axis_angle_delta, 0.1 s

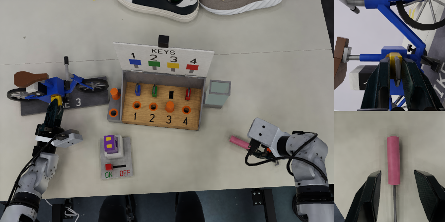R 254 -277 49, 22 44 -87, 88 -48 -2, 39. L 371 236 76, 97 -21 11, 6 -25 -97, 12. Camera 133 -46 835, 27 -1 -96, -3 -100 0

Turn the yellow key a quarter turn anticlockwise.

right position: -1.1 2.7 0.5; rotation: 0.99 -0.10 -0.02 2.3; gripper: 0.0
left position: 0.0 0.0 -0.1; rotation: 0.00 0.99 0.15 0.6; gripper: 3.0
